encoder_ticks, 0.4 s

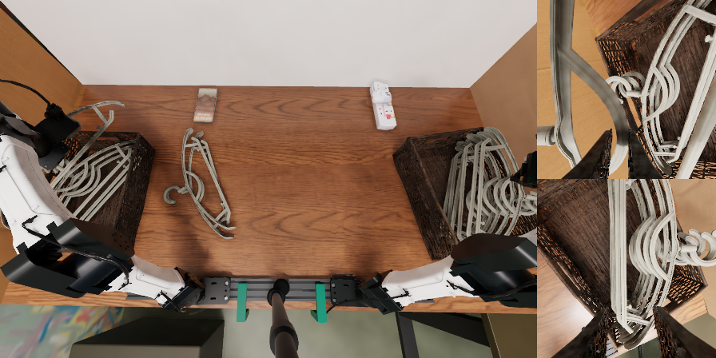R joints -49 108 126 -91 1 -31, 253 -541 291, 19 -24 -95, -32 -93 17, 31. L joints 41 107 110 -58 -6 73, 337 582 268, 34 48 -81, -37 -72 -58, 14. Camera 61 31 791, 36 1 -93, 1 -100 -1
1495,3273,3485,1016,2056,1690,31,2515,3271,3295,1391,1976,2883,14

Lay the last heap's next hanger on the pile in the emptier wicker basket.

1495,3273,3485,1016,2056,1690,32,2521,3289,3269,1405,1990,2892,0
